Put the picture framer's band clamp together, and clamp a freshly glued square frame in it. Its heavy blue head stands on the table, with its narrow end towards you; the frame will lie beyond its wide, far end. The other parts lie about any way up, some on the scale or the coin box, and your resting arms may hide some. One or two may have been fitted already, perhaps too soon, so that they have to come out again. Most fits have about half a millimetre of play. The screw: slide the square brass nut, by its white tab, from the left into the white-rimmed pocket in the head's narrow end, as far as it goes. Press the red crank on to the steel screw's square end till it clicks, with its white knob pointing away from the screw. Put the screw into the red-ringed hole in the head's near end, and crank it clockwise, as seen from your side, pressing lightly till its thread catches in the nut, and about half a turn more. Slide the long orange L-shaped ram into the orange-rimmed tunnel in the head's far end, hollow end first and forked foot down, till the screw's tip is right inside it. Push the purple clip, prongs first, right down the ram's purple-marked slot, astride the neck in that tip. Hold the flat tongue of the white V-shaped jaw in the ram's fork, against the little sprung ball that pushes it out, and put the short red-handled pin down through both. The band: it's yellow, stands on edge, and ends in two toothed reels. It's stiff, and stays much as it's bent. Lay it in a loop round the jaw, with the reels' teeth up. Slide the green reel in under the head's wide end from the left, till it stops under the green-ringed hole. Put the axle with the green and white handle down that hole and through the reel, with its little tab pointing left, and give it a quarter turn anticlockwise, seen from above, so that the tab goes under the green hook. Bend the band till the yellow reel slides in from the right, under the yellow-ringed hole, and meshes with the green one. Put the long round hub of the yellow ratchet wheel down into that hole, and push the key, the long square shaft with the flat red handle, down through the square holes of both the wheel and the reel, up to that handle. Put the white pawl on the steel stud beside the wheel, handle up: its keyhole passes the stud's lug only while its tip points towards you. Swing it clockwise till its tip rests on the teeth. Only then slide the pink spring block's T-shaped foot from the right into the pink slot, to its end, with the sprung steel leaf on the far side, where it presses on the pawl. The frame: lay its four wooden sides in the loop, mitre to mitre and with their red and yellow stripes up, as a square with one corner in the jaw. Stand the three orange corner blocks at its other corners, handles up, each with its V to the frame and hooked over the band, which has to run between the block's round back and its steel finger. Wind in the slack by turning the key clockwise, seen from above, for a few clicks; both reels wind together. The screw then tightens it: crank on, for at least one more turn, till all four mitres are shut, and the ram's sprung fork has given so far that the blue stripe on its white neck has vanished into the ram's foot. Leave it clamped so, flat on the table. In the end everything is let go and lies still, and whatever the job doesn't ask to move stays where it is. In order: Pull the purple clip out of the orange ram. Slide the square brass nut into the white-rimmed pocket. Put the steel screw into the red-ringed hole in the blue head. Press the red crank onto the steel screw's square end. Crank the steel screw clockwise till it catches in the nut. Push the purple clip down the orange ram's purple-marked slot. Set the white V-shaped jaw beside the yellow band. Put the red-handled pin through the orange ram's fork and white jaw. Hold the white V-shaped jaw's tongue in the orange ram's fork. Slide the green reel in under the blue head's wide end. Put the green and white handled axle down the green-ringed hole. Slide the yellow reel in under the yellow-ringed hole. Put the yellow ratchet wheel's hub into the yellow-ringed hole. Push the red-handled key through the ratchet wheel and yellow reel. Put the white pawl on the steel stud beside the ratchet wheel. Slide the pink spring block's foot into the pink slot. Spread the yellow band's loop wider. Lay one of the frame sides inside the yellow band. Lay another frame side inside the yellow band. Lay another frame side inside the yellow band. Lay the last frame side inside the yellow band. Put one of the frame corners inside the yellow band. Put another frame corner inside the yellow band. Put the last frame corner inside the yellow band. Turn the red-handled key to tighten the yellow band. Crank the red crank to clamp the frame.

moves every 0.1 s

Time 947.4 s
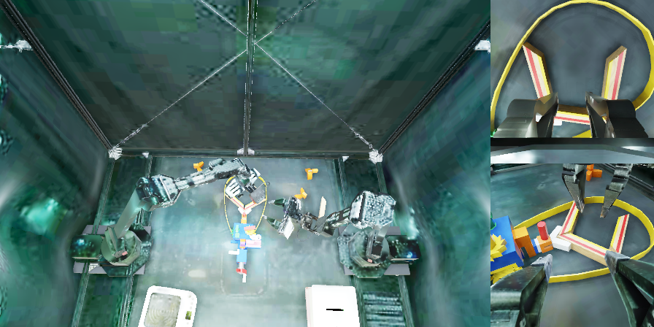C564 R528792344414531540543500590051 L505799362510599487577500564030

R507504501500494496500 L481499488499497498500
R505503501499496497500 L486499491499497498500
R503502503 L488498492499498498500
R502501503 L489498494
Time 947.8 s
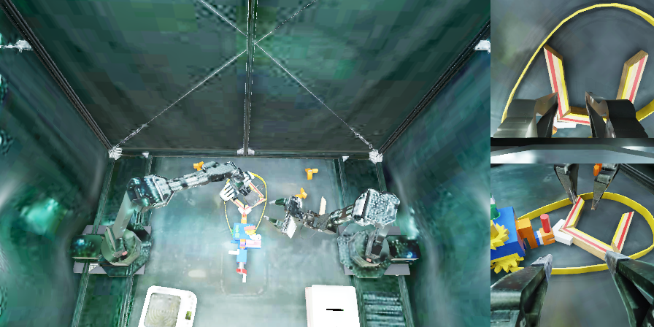C564 R529792343413534536538499593051 L501800359512598487575500566030

R501501503 L490498495499498499500
R501501503 L490498495
R501501504 L490498495
R501501504 L491498494500498499500
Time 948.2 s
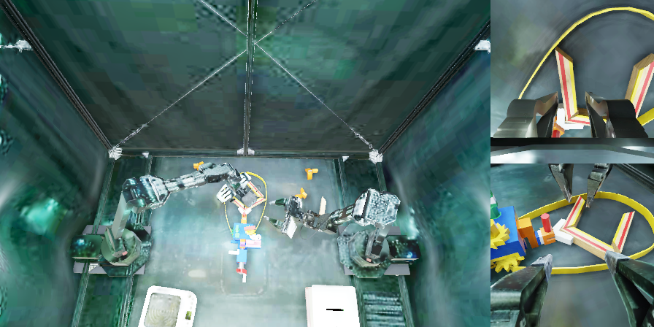C564 R529792343413534535537499593051 L498800357513598486574500567030

R501501504 L492498495
R501501504 L494498496
R501501504 L496498497
R501501503 L498497498
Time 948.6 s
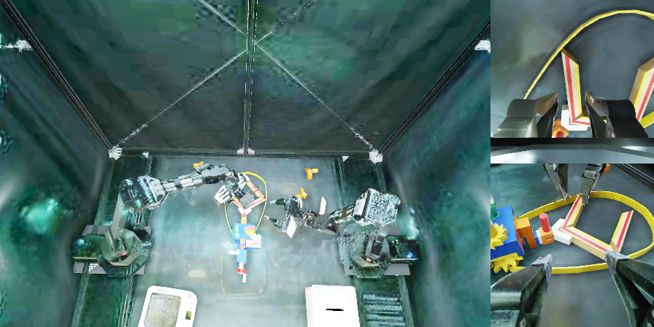C564 R530792343413534536538499593051 L497800357513598487574499567030

R500501502 L498497498
L498497498
L498497498
L498498498
L498498498
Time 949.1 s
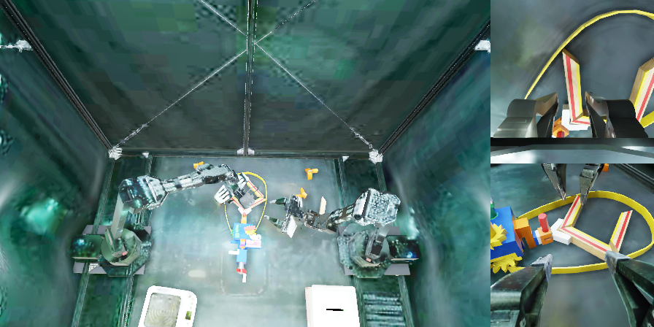C564 R530792344413534536538500592051 L497800356513598487574499567030

L498499499
L500499499
hold
hold
L500504500
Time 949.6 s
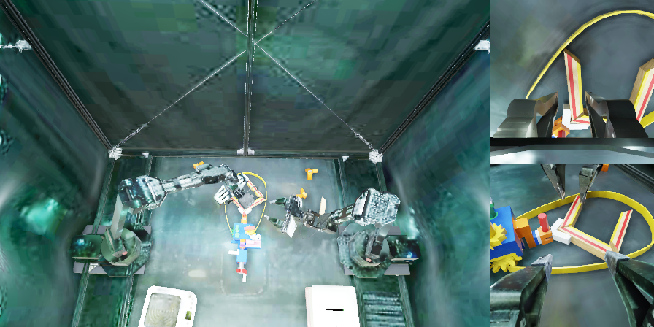C564 R530792344413534536538500592051 L496800356514598487574499568030

L500509500
L500513500
L499514500
L498516500
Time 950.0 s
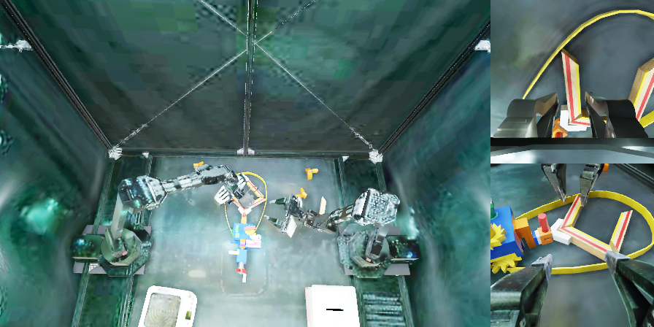C564 R530792344413534536538500592051 L497801356515598488573497568030

L498517500
L498518500
L498518500
L498516500
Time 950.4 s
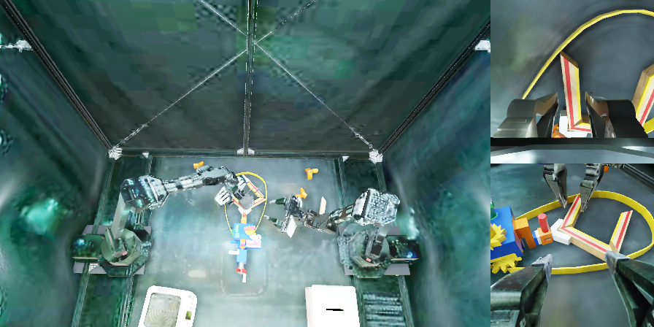C564 R530792344413534536538500592051 L497804357515598488573497568030

L497512499
L497510499
L497509499
L498509500
L498509500
L498509500
L498508500
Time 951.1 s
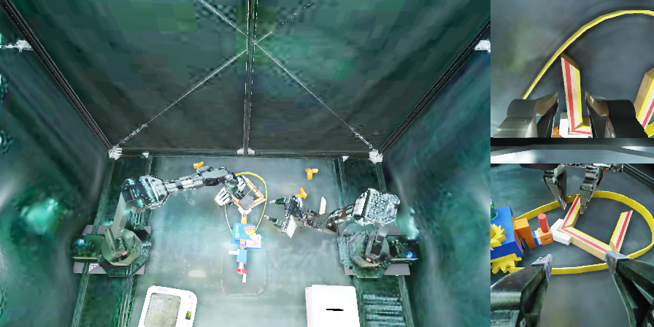C564 R530792344413534536538500592051 L497805356515598487573498568030

L498508500
L498505500
L499503500
L499502500
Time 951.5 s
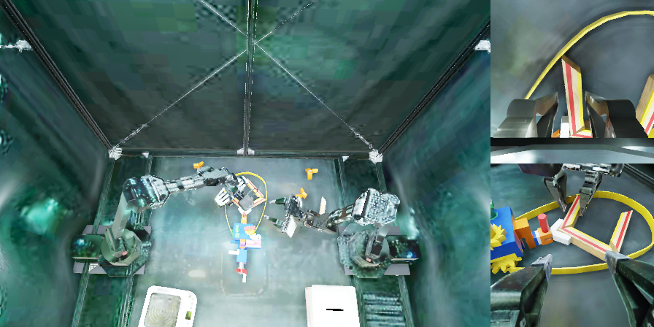C564 R530792344413534536538500592051 L497806356514598487573499568030

L499502500
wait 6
L500501499500500500469
L500501499500500500469
L500500500500500499482
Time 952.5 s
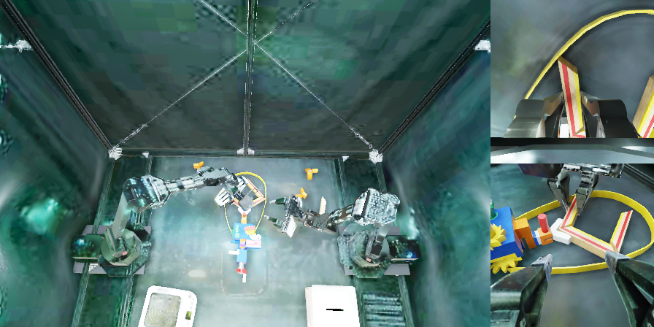C564 R530792344413534536538500592051 L497807356514598487573499568018

L500500500500500500482
L500500500500500500482
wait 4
L502500499500503500490
L503500499500507500490
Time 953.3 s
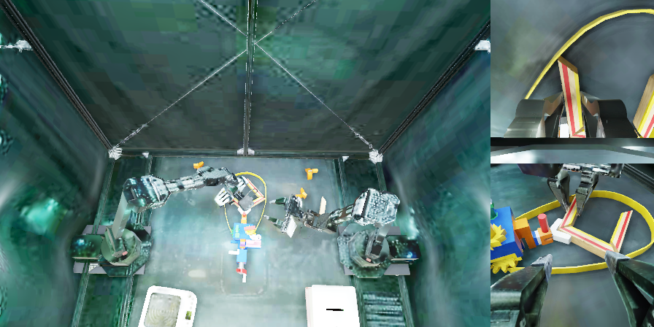C564 R530792344413534536538500592051 L497807356514598486575499566018

L505500498500508500490
L506500498500508500490
L505500498500505500490
L504500498
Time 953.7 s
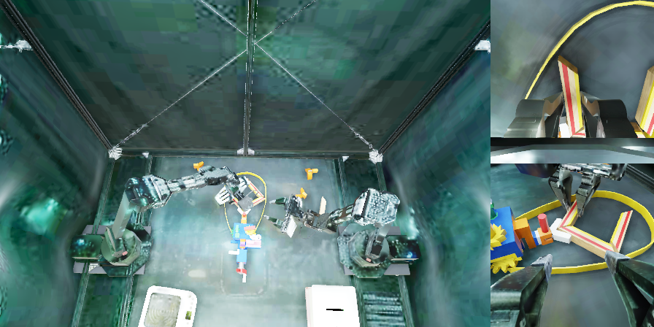C564 R530792344413534536538500592051 L497807357513598485579499561018

L503500498
L503501498
L503500498
L503500498
L503500498
L503500498
L503500498
L503500498
L502500497
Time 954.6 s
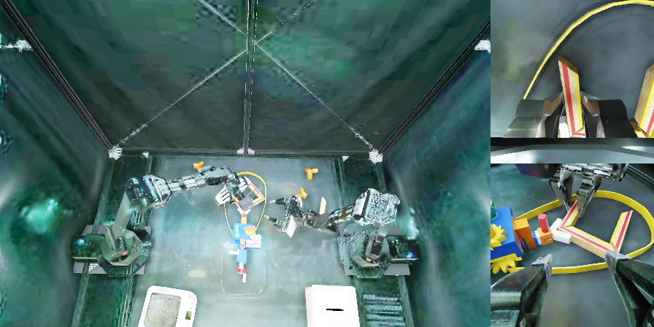C564 R530792344413534536538500592051 L498807357513598485579499561018

L501500497
L501500498
L501500497
L501500497500501500514
L501500497500501500509
L501500498500501500507
L501499498
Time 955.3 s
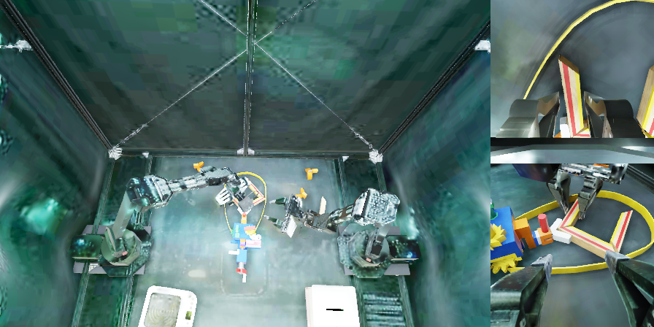C564 R530792344413534536538500592051 L498807356512598485580500560027

L501498499
L501498499
L501498499
L501497499
L501497499
L501498499
L501498499
L501498500
L500498501
L500498501
L500498501
L500498501
L500498501
L500498501
L500498501
L500486500
L500474500
R495499505502500496500 L500463496500499499500
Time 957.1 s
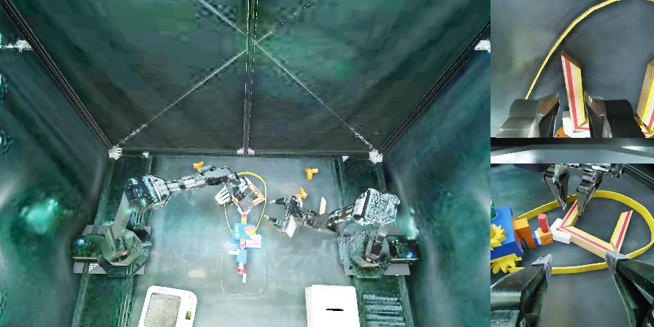C564 R529793344413535536538499592051 L497803355511598484580500560027

R490498509503500492500 L499457492500497499500
R488496512504499489494 L496458484500496500500
R488495513505499489494 L494459479501496501500
R489495514505499489500 L492461477501495501500
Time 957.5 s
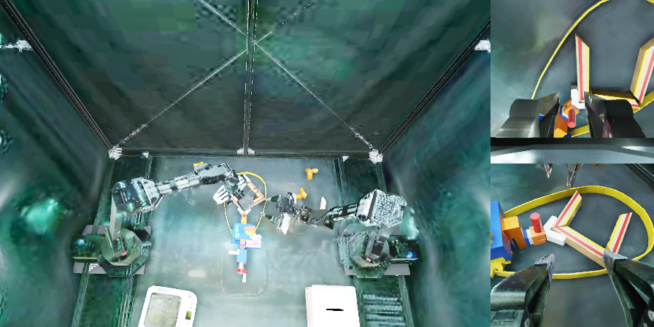C564 R526793347418545536536490593046 L496789351512598486577500564027

R492495510503500494500 L492476483500497501500
R492495510502500494500 L489479483500496501500
R491496511503499491500 L486477480500495502500
R490495513503498489500 L483471475500494502500
